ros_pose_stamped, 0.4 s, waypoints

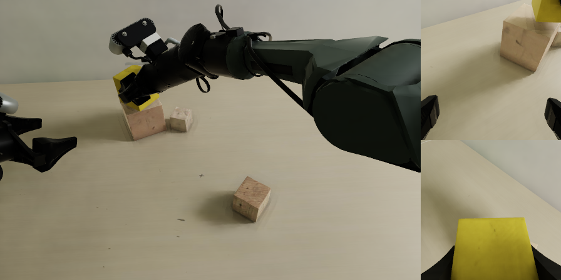R 489 135 137, 47 66 -59, 82 -58 -1, 59. L 400 296 90, 75 -45 -49, -52 -86 0, 99. Camera 12 -21 482, 68 1 -73, -1 -100 -2
right_pose: {position: {x: 0.4894, y: 0.1348, z: 0.1373}, orientation: {x: -0.792, y: -0.407, z: -0.403, w: 0.211}}
right_gripper: {position: 0.0590}
left_pose: {position: {x: 0.3997, y: 0.2955, z: 0.0903}, orientation: {x: 0.831, y: -0.233, z: 0.487, w: 0.134}}
left_gripper: {position: 0.0990}

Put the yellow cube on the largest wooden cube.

right_pose: {position: {x: 0.4990, y: 0.1453, z: 0.1254}, orientation: {x: -0.794, y: -0.400, z: -0.407, w: 0.208}}
right_gripper: {position: 0.0181}
left_pose: {position: {x: 0.3995, y: 0.2951, z: 0.0902}, orientation: {x: 0.834, y: -0.232, z: 0.483, w: 0.132}}
left_gripper: {position: 0.0997}
